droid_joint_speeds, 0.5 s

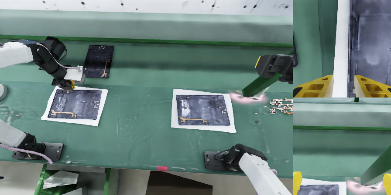R joints -18 51 65 -47 -14 -11, 272 -444 318, 85 -1 -53, 0 -100 2, 94. L joints -11 103 67 -53 10 78, 310 316 48, -1 -16 -99, -100 -2 1, 23. Camera -18 -70 653, 41 3 -91, 5 -100 -1

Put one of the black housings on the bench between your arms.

[0.00, 0.00, 0.00, 0.00, 0.00, 0.00, 0.00, 0.00, 0.01, -0.06, 0.07, 0.01, 0.05, 0.77]
